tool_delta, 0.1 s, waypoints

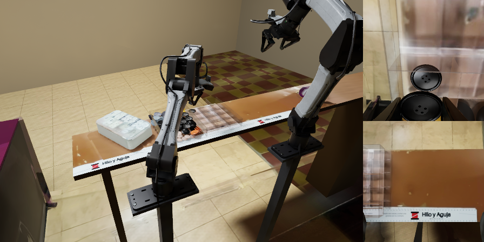R 378 256 945, -21 87 44, 92 2 39, 98. L 53 517 967, 1 100 7, 41 6 -91, 35. Camera 578, 0 55 84, 100 0 0

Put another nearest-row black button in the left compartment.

R500500500500500500500 L500503518498499501490
